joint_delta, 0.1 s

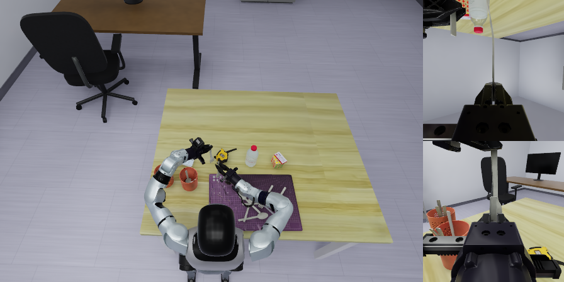R joints -71 -47 98 -1 -98 30 9, 368 25 194, 63 77 -1, 77 -63 1, 9. L joints -75 50 -34 13 -69 49 -25, 401 63 294, 59 -75 -31, 78 62 -1, 2. Camera -184 20 1184, 57 4 -82, 9 -100 1

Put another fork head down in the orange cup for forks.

R499501498497501501502491 L497502495503507498491498
